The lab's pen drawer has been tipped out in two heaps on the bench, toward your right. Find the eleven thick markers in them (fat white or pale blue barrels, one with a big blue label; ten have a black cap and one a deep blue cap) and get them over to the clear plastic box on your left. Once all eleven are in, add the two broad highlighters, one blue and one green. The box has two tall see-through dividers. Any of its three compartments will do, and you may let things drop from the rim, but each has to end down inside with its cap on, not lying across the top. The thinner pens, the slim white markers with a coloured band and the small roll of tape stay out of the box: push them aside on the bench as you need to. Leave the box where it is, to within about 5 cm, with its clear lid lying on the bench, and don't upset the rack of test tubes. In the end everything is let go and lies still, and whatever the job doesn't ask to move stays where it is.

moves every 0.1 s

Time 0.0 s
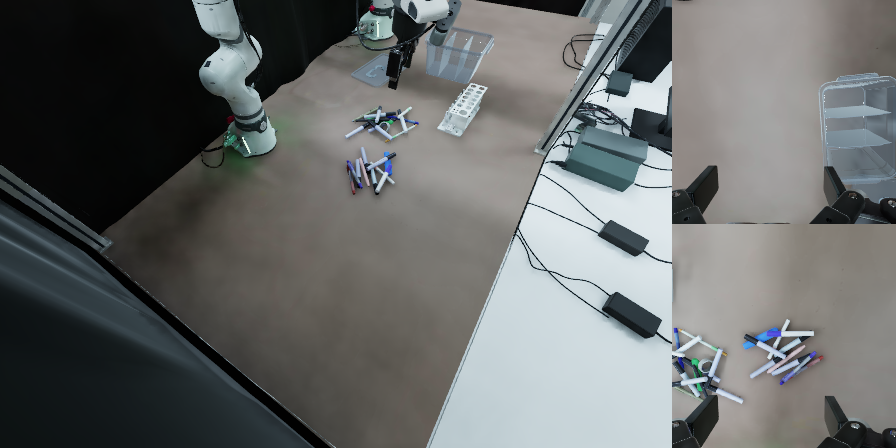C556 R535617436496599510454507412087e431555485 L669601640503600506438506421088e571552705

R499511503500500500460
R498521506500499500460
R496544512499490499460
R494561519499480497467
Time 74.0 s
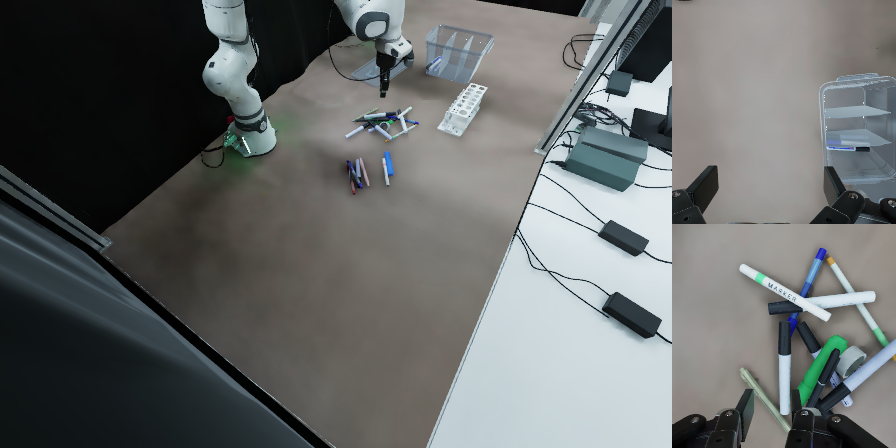C556 R539689532498600502497502400034e445559497 L669601640503600506438506421088e571552705

R507501493496500498500
R505501496
R503502499
R502502501
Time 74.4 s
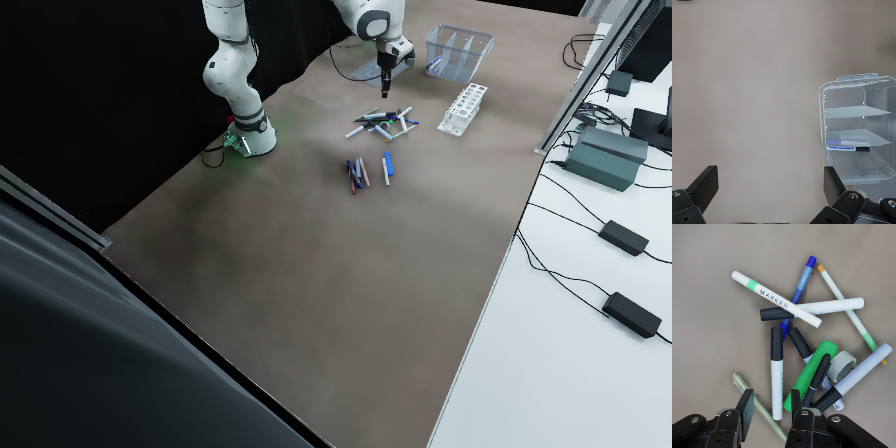C556 R540689531500600499497499400034e445559497 L669601640503600506438506421088e571552705

R501502501
R501502500
hold
hold
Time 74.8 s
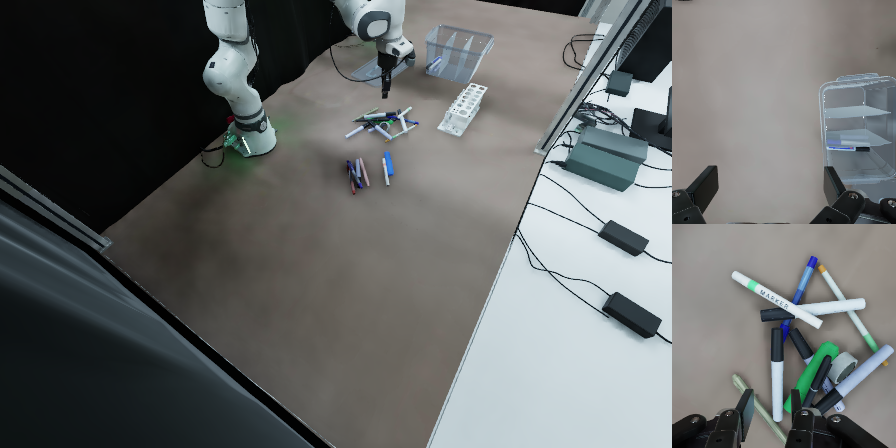C556 R540690531500600499497499400034e446559497 L669601640503600506438506421088e571552705

hold
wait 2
R501518501
R501536502
R502553503
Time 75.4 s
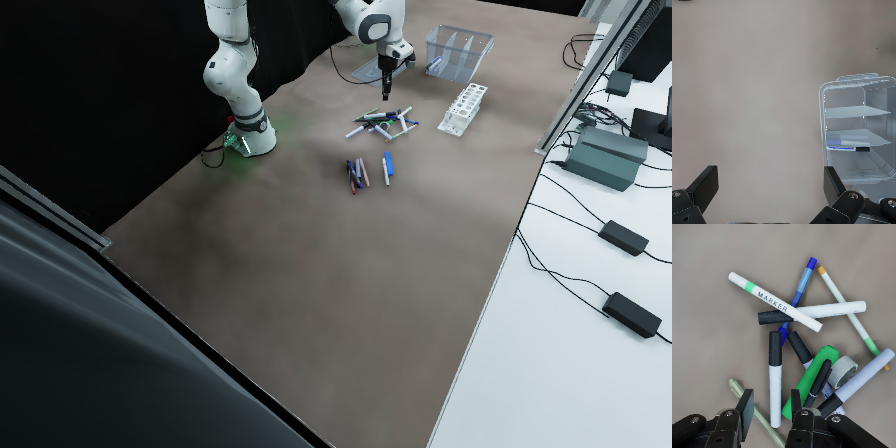C556 R541694530501600498497498400034e449561496 L669601640503600506438506421088e571552705

R501564503
R499558503
R498547502
R499530502
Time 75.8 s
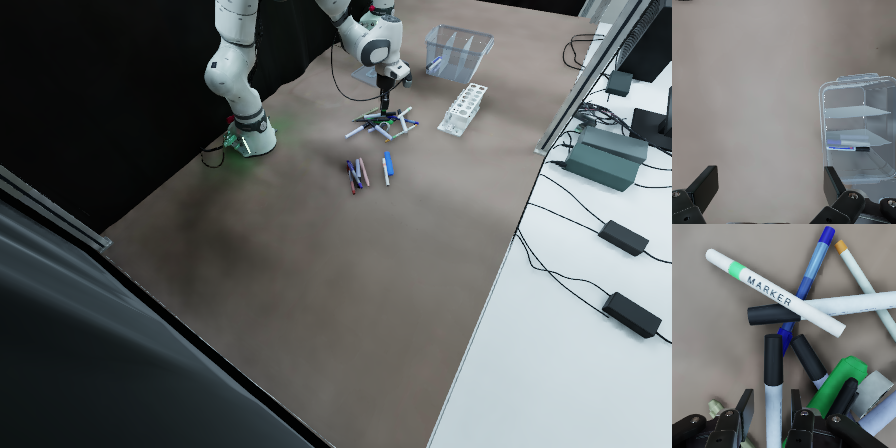C556 R540711531499600499498499400034e459568495 L669601640503600506438506421088e571552705

R499517501
R500506501
hold
R501497500
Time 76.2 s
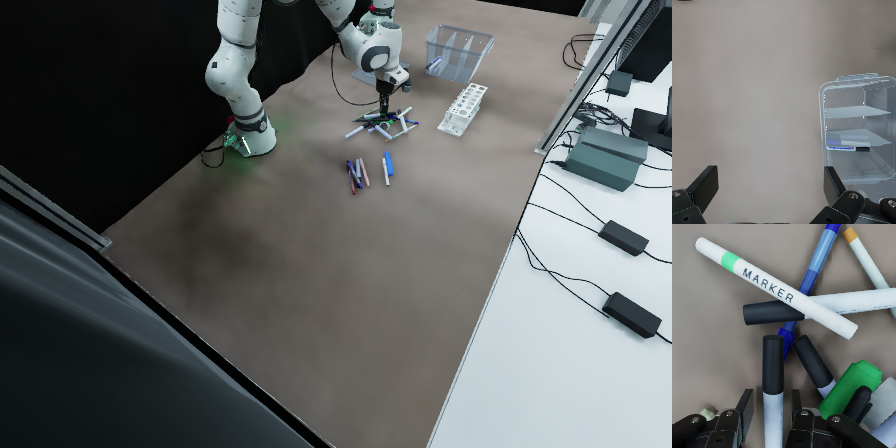C556 R540715531499600500497499400034e461570495 L669601640503600506438506421088e571552705

R501497500
R500497499
R499497499
R499497499
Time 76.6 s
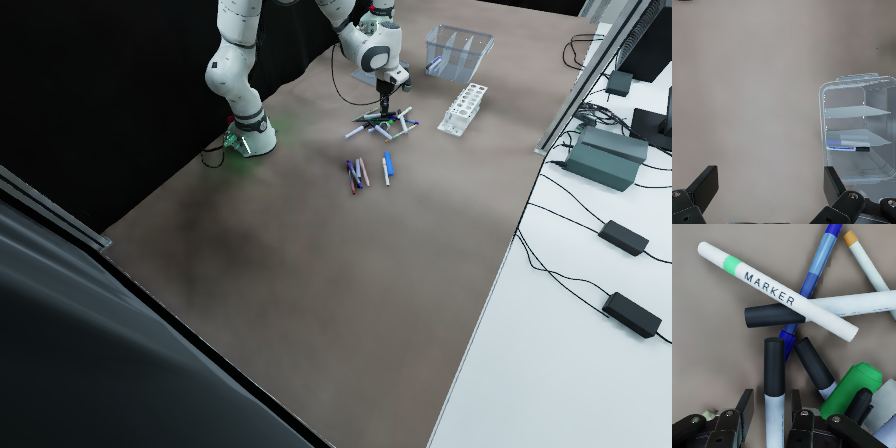C556 R540715531500600500497500400034e461570495 L669601640503600506438506421088e571552705

R498498499
R498498499
R498498499
R498498499
R498498499
R498498498
R498498498500500500465
R498498499500500500465
R497499499500500500468
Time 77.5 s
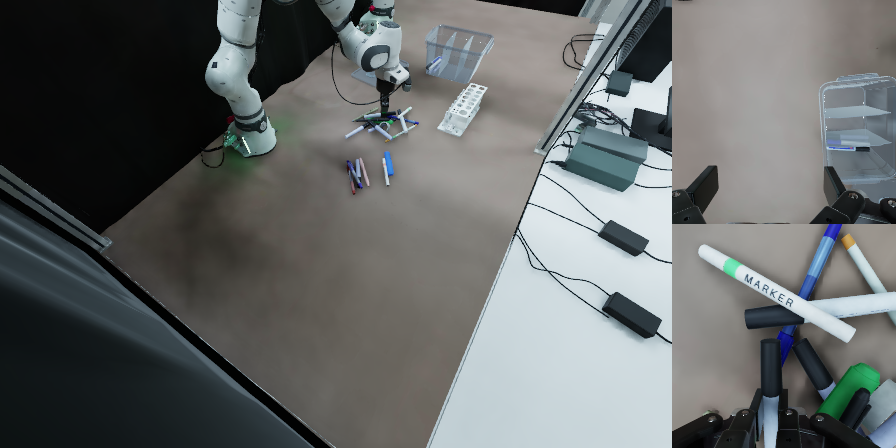C556 R540714531500600500497500400015e461570495 L669601640503600506438506421088e571552705

R497499499500500500484
R498490500500500500485
R499481500501500500485
R502463503
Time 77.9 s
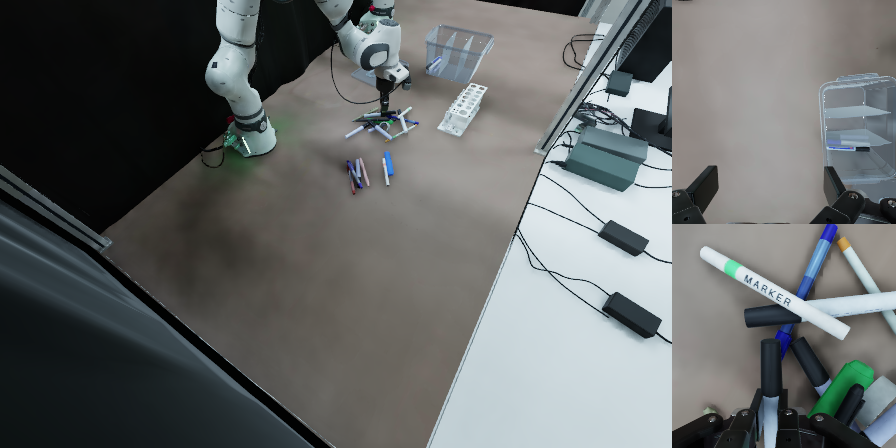C556 R541712531501600499497499400015e459568496 L669601640503600506438506421088e571552705

R502449506
R511436521503496499490
R522427534506491497490
R534428549508486493490
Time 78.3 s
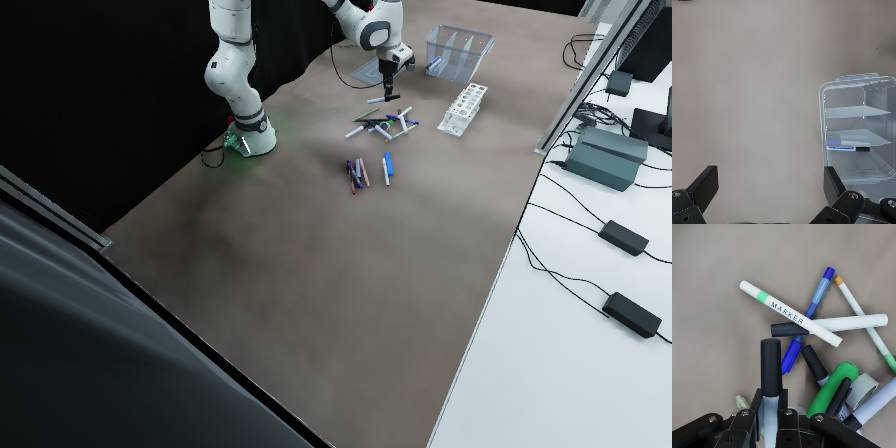C556 R545694536506600500501499400015e451562498 L669601640503600506438506421088e571552705

R542432557509483491490
R546438562510480489490
R548443563510478488490
R552446565510476486490
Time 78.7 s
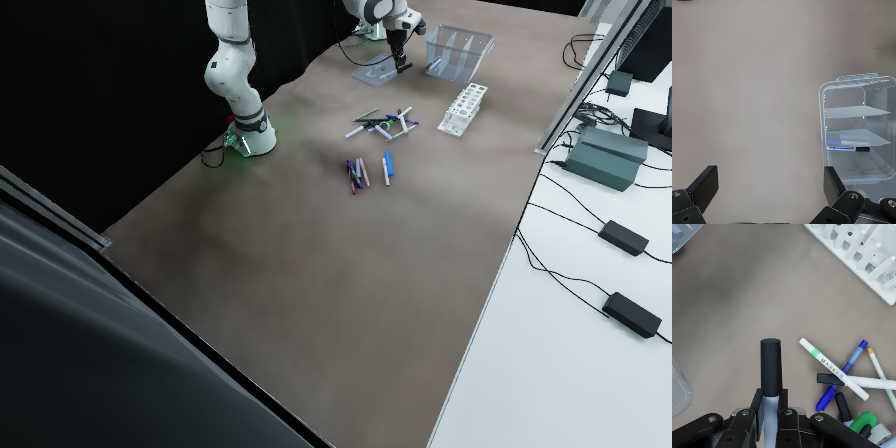C556 R557674552521598507521503402015e447560500 L669601640503600506438506421088e571552705

R555447568510475484490
R559452572509475482490
R563458575508474481490
R569469577506475480490
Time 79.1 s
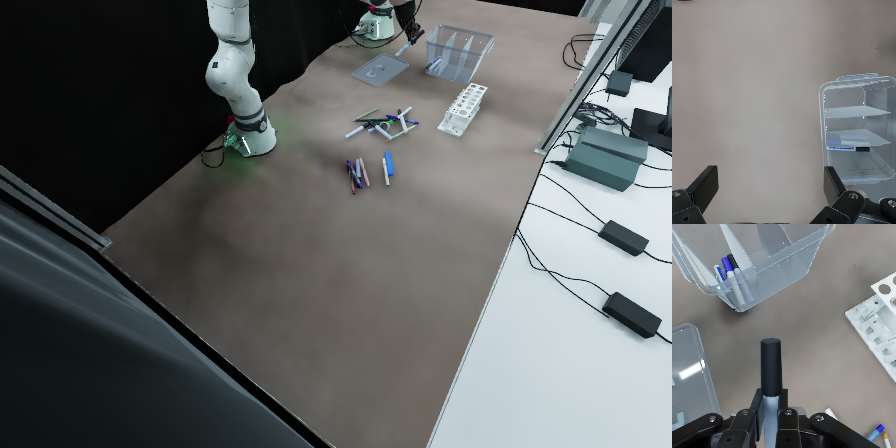C556 R571656571538591519545500411015e449562502 L669601640503600506438506421088e571552705

R574479578504476479490
R579492579503478479490
R582503579502479480490
R584516580501482481490
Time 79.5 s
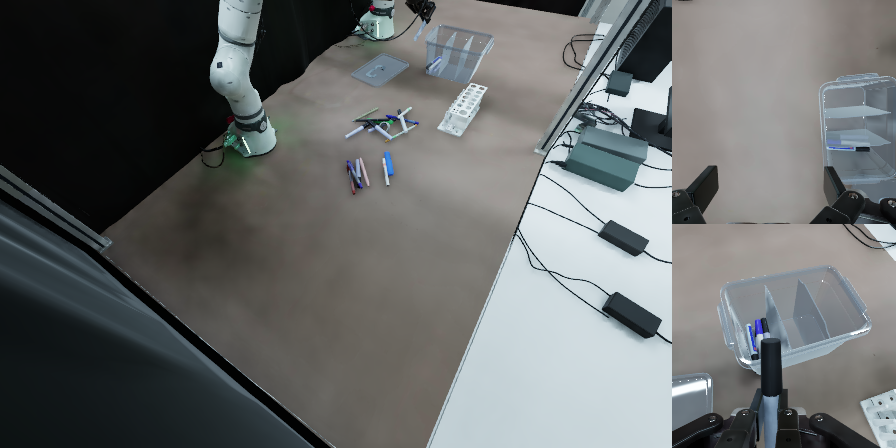C556 R587649594552580530562488423015e461572508 L669601640503600506438506421088e571552705

R585524579500484482490
R579534572500489486490
R573540565500492489490
R561537547500496492490
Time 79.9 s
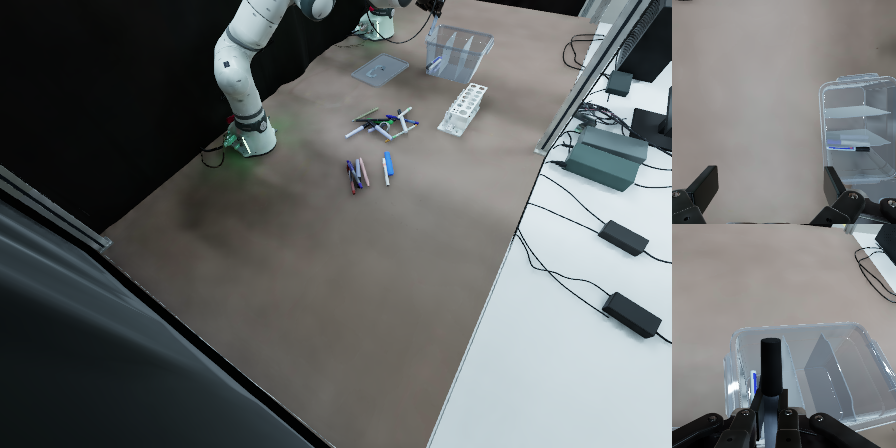C556 R603655616558573537569479431015e475591520 L669601640503600506438506421088e571552705

R550532530500498495490
R539523512
R530514500
R523510493
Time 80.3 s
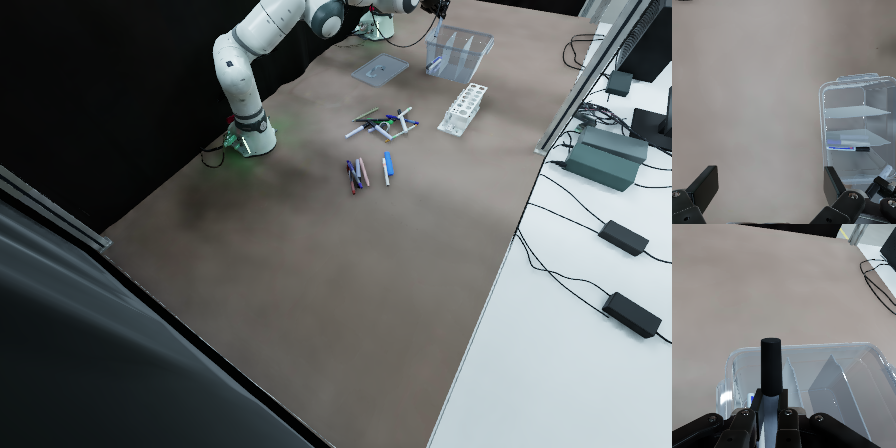C556 R610659623560570538570477432015e479605528 L669601640503600506438506421088e571552705

R518509491
R514511492
R512510494
R510506497
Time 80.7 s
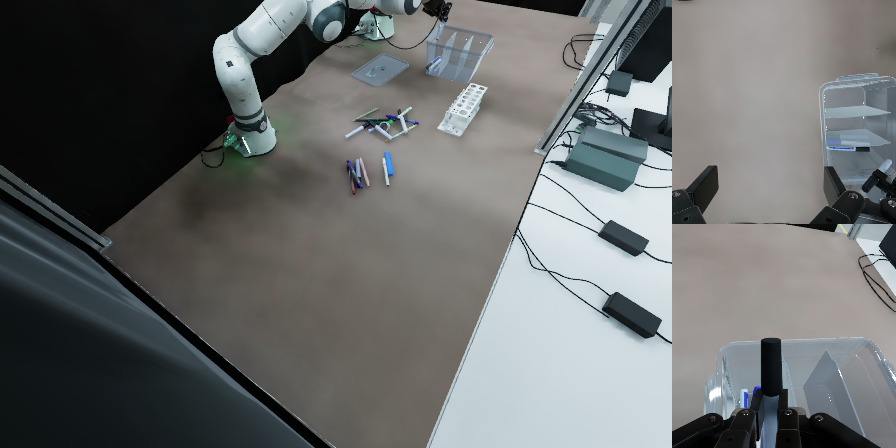C556 R612663621560572536570476432015e480608528 L669601640503600506438506421088e571552705

R509500499
R506494499
R504492499
R501493499
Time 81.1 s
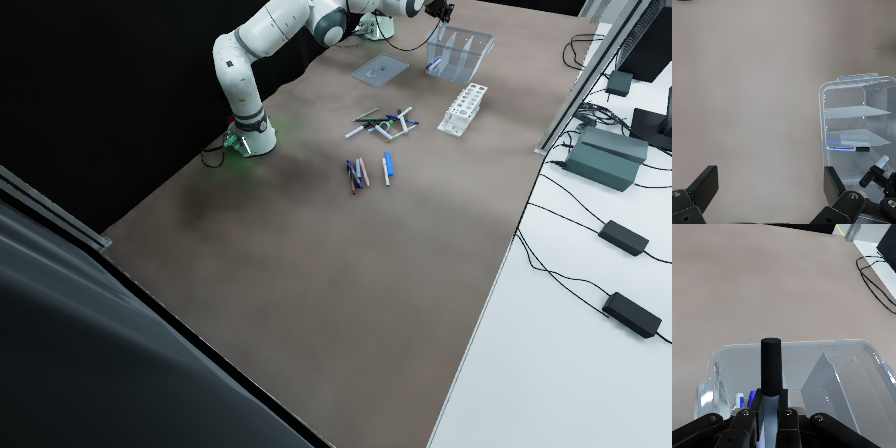C556 R615662621561570537569477432015e481612529 L669601640503600506438506421088e571552705

R499496500
R498499500
R497501499
R498501499
R498501499
R498501499
R498501499
R498501499
R498501499
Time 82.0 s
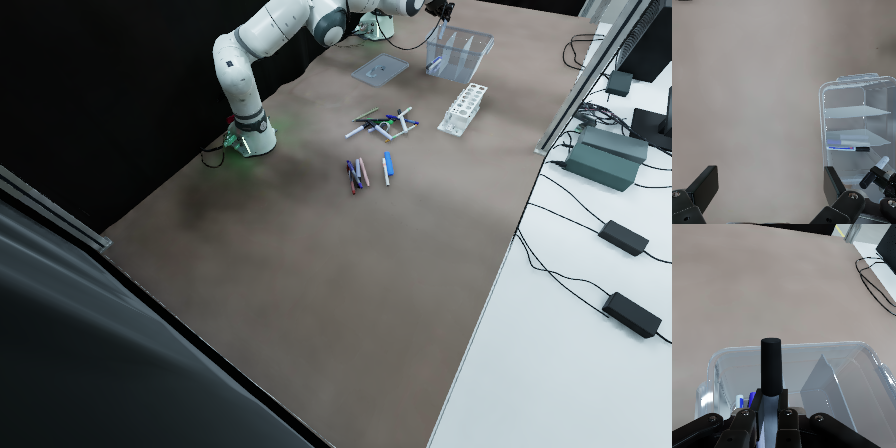C556 R615662621561570537569477432015e481612529 L669601640503600506438506421088e571552705

R498501499
R498500499
R498499499
R499498499
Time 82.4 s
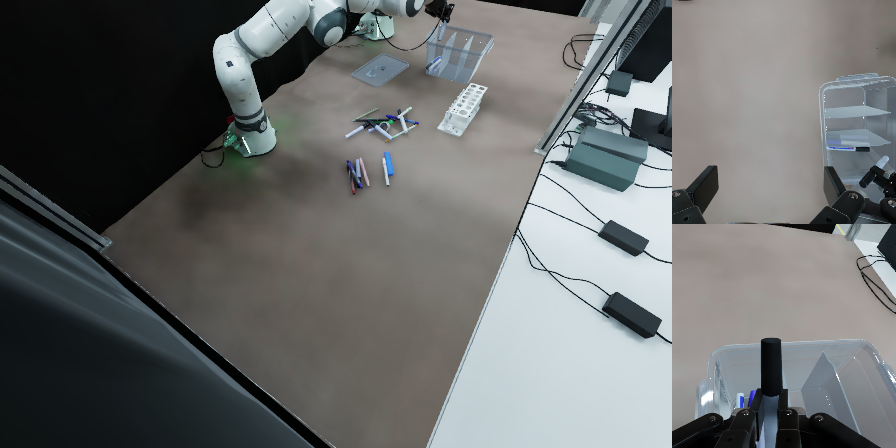C556 R614663621560571537569477432015e481611529 L669601640503600506438506421088e571552705

R499497499
R499497500
R499498500
hold
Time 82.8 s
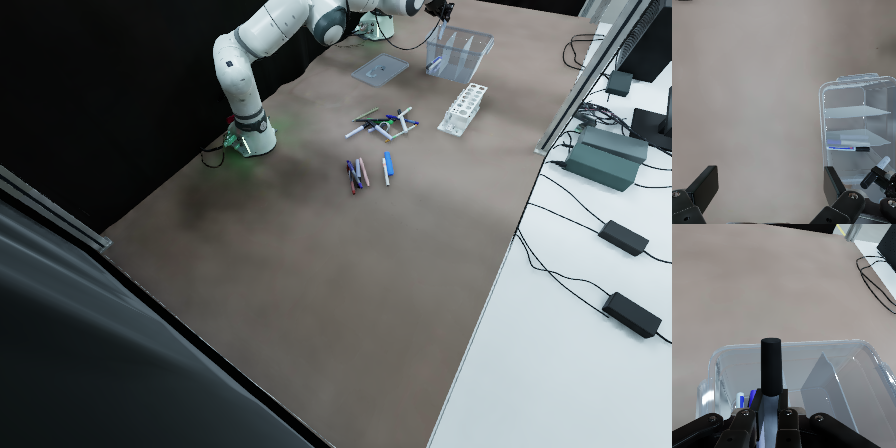C556 R614662621560571537569477432015e481611528 L669601640503600506438506421088e571552705

hold
hold
hold
hold
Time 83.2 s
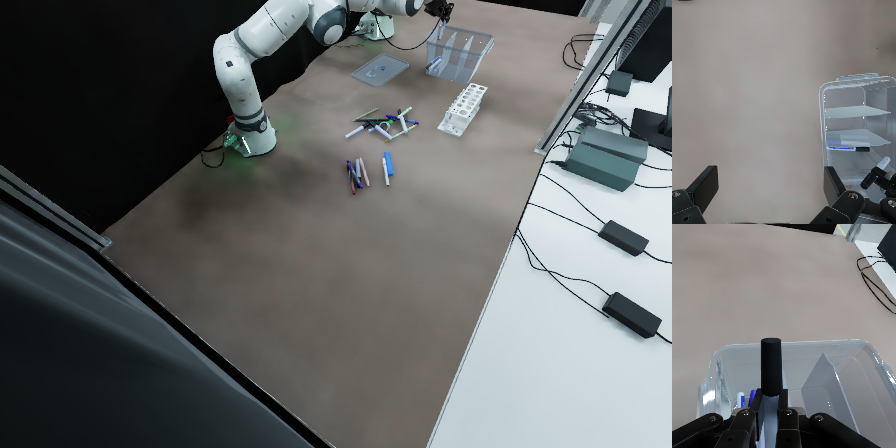C556 R614662621560571537570477432015e481610528 L669601640503600506438506421088e571552705

hold
hold
R501500500500501500520
R501500500500501500520
R496498491500501500520
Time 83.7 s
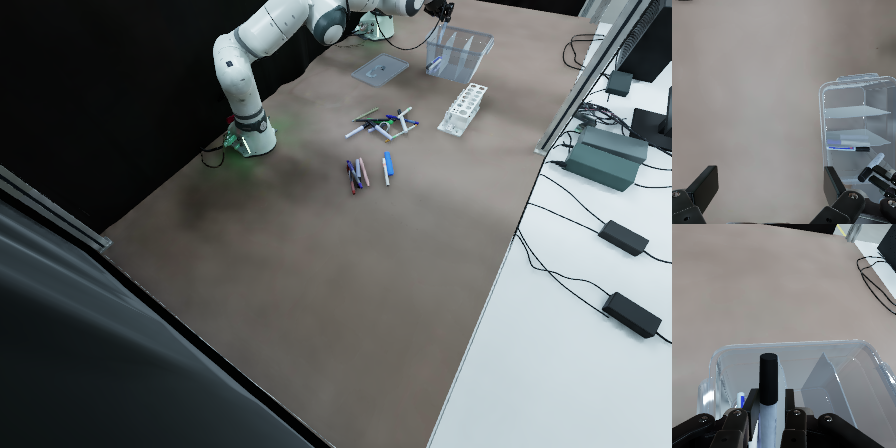C556 R614662621560571537569477432030e480609527 L669601640503600506438506421088e571552705

R490496482500500500509
R477492460496497501500
R465488440491494502500
R453487422484488504500
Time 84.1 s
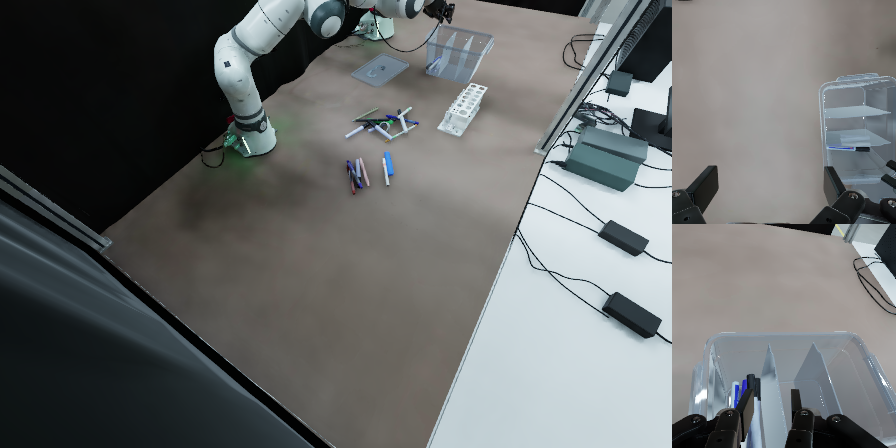C556 R611660612560571537571475434034e479600520 L669601640503600506438506421088e571552705

R441487413480483504500
R434493410477479505500
R430502409475476506500
R430511411473473508500
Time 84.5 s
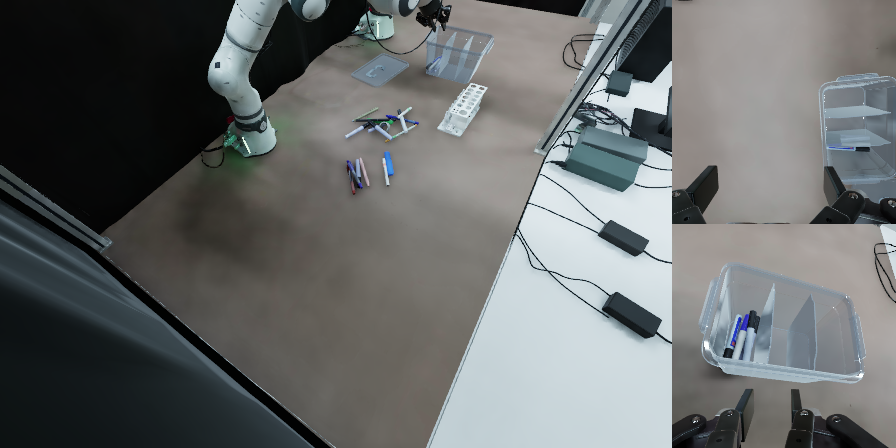C556 R597657585550580532583465456034e470580501 L669601640503600506438506421088e571552705

R432514414474471508500
R436515416475469509500
R440513417476468509500
R443511417478467509500
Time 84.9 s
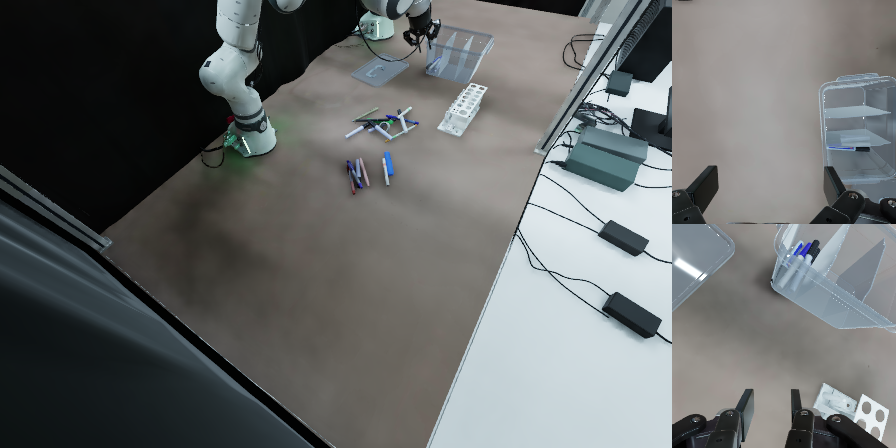C556 R579663559533591523594467494034e459569488 L669601640503600506438506421088e571552705

R445508418479467509500
R446507419481467509500
R447506420482467510500
R448509421485469510500
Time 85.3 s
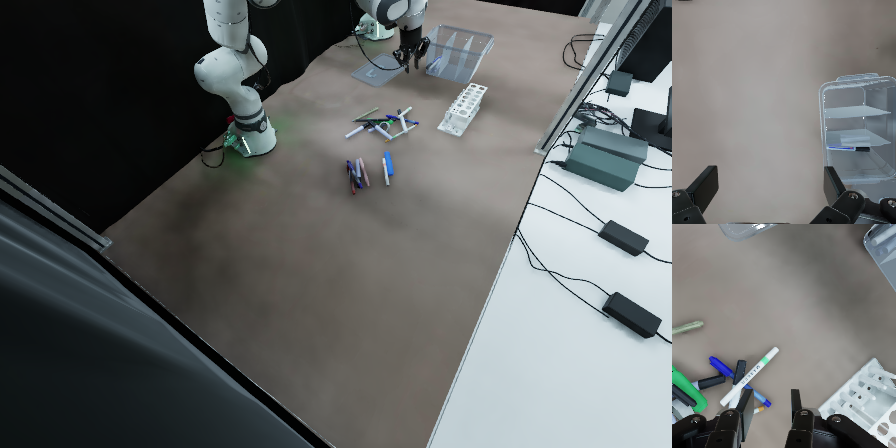C556 R563668533517598513593480532034e449563481 L669601640503600506438506421088e571552705

R450512422486470510500
R453520425488473509500
R455527428490474509500
R462534439493480507500
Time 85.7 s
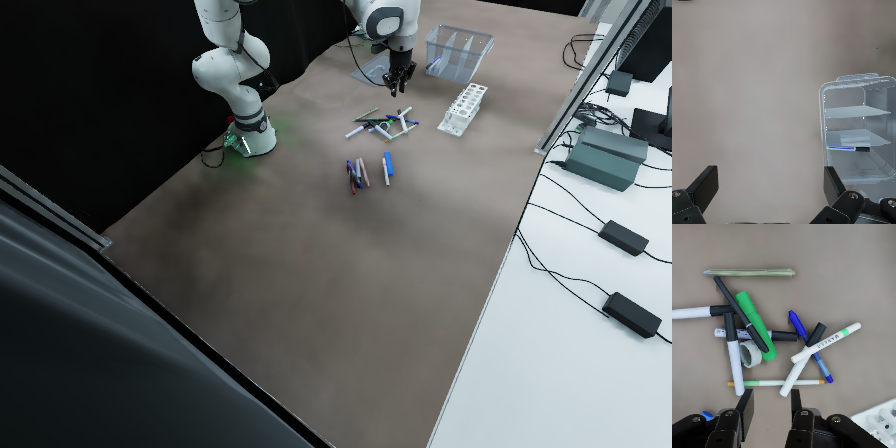C556 R548678509503600504582495558034e442560478 L669601640503600506438506421088e571552705

R469537448495484505500
R483529464496489502500
R495521476497493499500
R505509490498495497500
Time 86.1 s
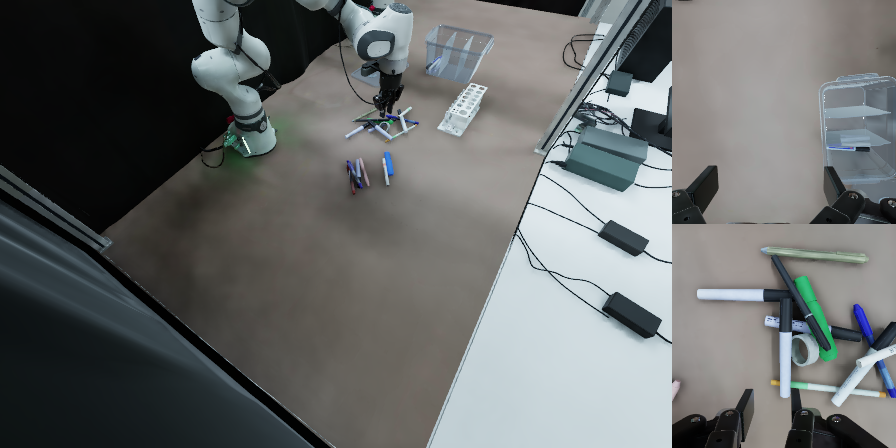C556 R538689497497600501577502564034e441560475 L669601640503600506438506421088e571552705

R511501497499496497500
R514496500499496497500
R515494501499496497500
R515494501500497497500
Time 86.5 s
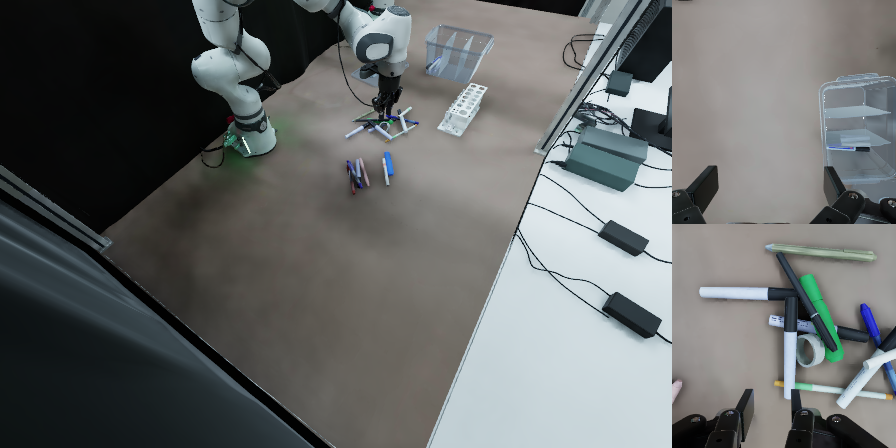C556 R538690497497600500576502565034e441560475 L669601640503600506438506421088e571552705

R515494501500497497500
R514495502500497497500
R511496502
R508498503
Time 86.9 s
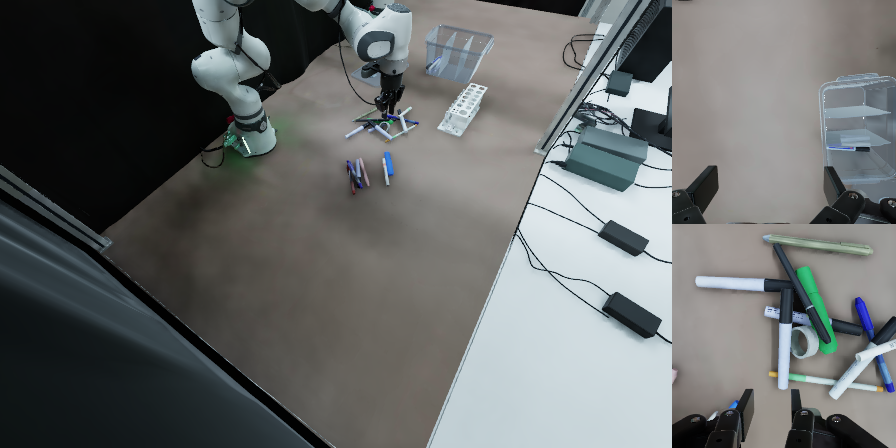C556 R541688496500600499574501567034e441560475 L669601640503600506438506421088e571552705

R504500503
R502501502
R500502501
hold
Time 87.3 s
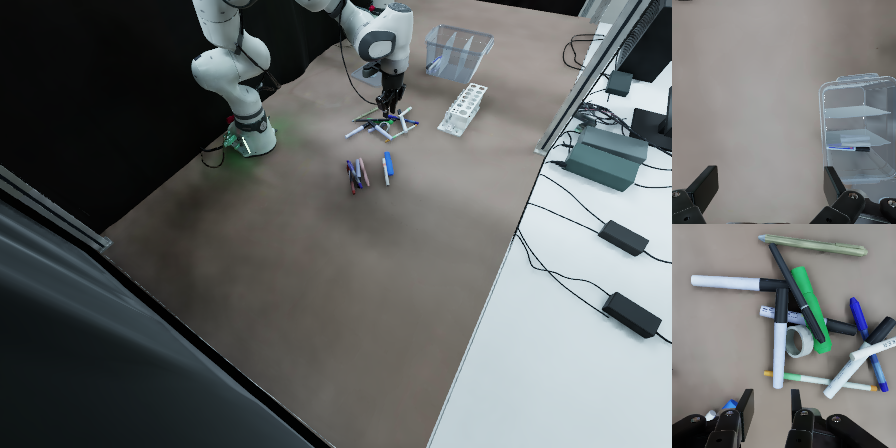C556 R542688497500600500574500567034e441561474 L669601640503600506438506421088e571552705

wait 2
R499499498
R499499498
R499499498
R499499498
R499499498
R499499499
R501518499499503500500
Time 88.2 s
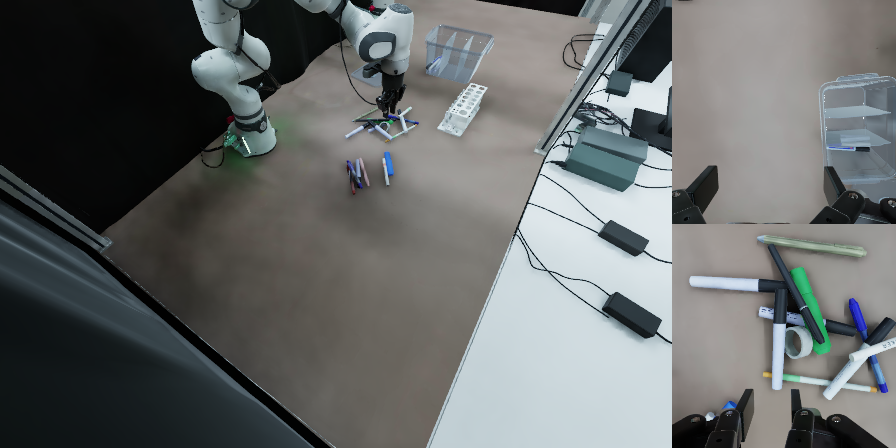C556 R542689497500600500574500567034e443562474 L669601640503600506438506421088e571552705

R503536500499505500500
R504553503500505500500
R504564510503504500500
R503559512504503500500
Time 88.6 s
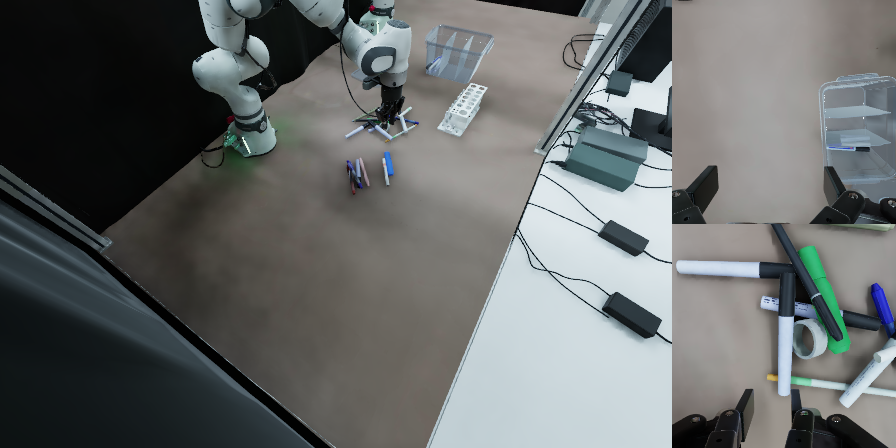C556 R541702495500600497575502566034e448566470 L669601640503600506438506421088e571552705

R504549512504503500500
R504533509503503500500
R504521507502503499500
R504510506501503498500
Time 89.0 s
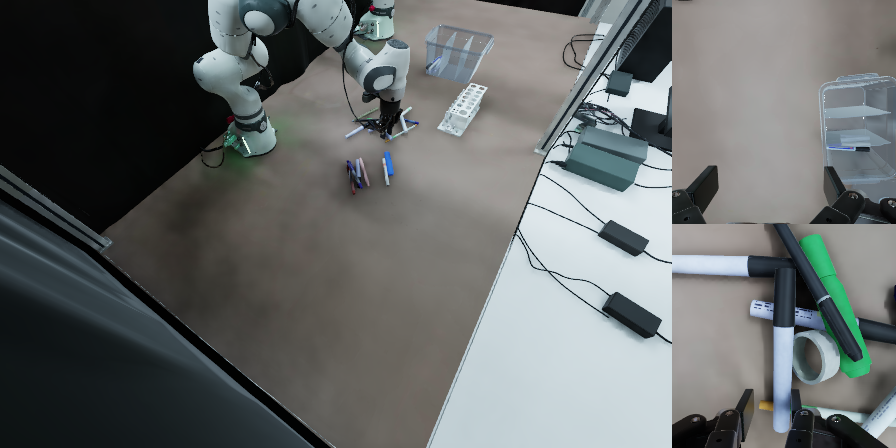C556 R541713496498600500575502566034e455572466 L669601640503600506438506421088e571552705

R504503506500502498500
R504500506500502498500
R503499506500502498500
R503499506500503498500
